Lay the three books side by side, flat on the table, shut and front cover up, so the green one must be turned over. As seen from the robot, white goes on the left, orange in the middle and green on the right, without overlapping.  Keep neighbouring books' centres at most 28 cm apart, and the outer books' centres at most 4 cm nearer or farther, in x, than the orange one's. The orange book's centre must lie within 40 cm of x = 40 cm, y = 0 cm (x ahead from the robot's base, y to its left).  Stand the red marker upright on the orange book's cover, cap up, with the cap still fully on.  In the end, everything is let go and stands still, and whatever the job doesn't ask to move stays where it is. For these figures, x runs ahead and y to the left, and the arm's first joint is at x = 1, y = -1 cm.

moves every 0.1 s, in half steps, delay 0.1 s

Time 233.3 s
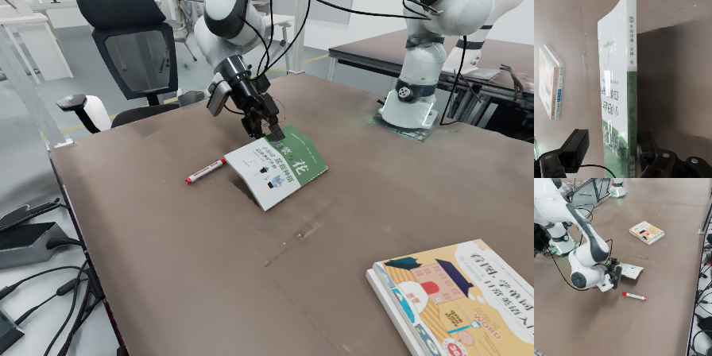C540 R506591390551565444458576550050e562469445

R459536501
R464524498
R466522497495502504500
R460514509499502507500
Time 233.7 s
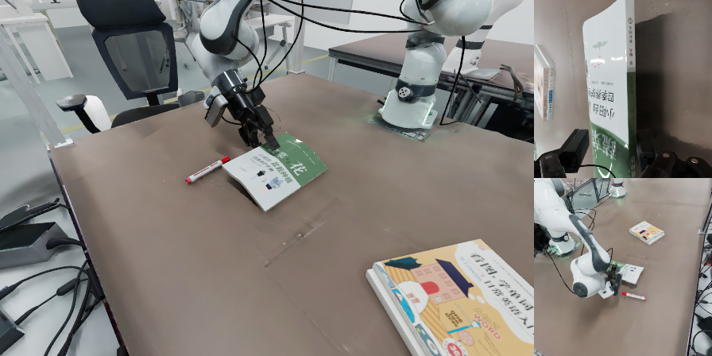C540 R504599391552564444459577549050e557475445

R453508518504504509500
R448504525507504512500
R443502534511504515500
R443502540513502516500
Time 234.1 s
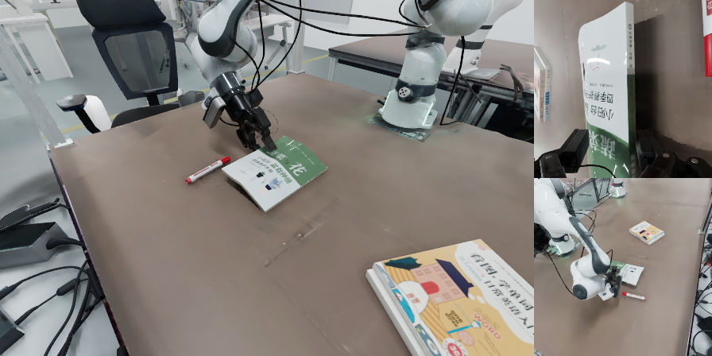C540 R501600392551565444458576550050e556476446

R445502544516502517500
R446472546522500521500
R446442547528502525500
R452412545528502525500
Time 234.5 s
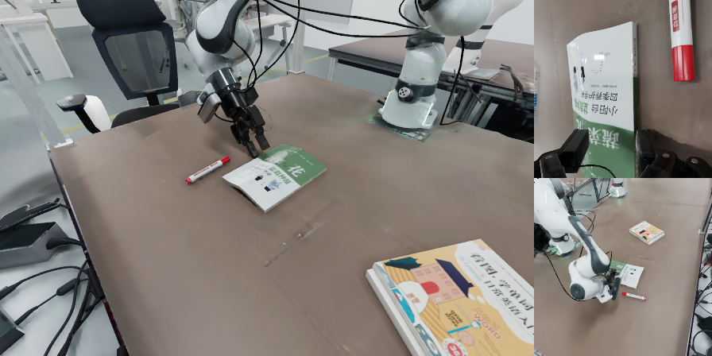C540 R496600396547571447453571553050e557475446

R460392539528502525500
R475386533525502522500
R483388531524504520500
R490422528520504515500
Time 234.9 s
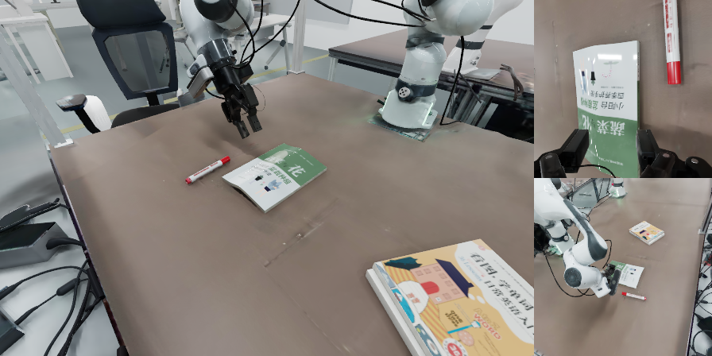C540 R490586400540579455447561559050e563467446

R495456524514504511500
R497484523509504507500
R494500522509504505500
R490504522509504505500
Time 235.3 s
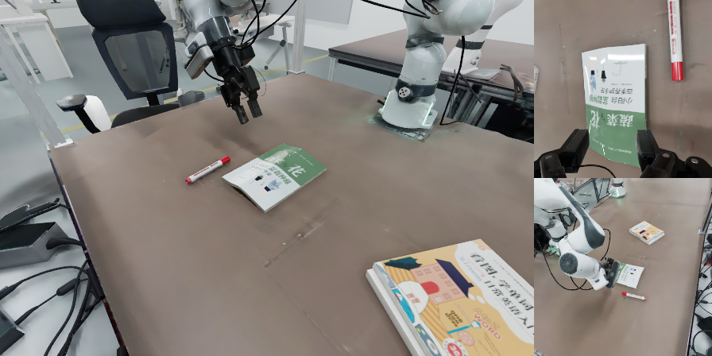C540 R491578400538582457445557561050e568461446

R486502519509504507500
R486500517509504507500
R485498515509504507500
R485498515509504507500
R483498516508502508500
R483498516508502508500
R483498516508502508500
R483498516508502508500
R483498516508502508500
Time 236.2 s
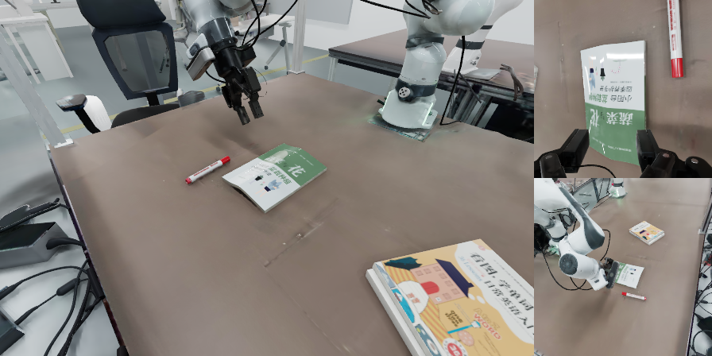C540 R491578401538582458446557562050e568461446

R487496515507502506500
R492494508506502504500
R497494503
R498496501
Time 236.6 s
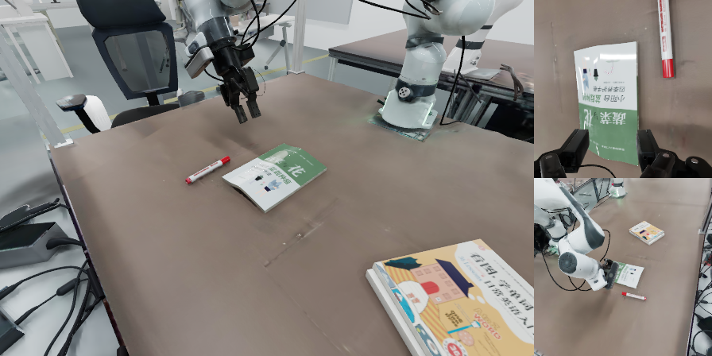C540 R489579403536584460444554563050e569461446

hold
hold
R499498503
R499498503
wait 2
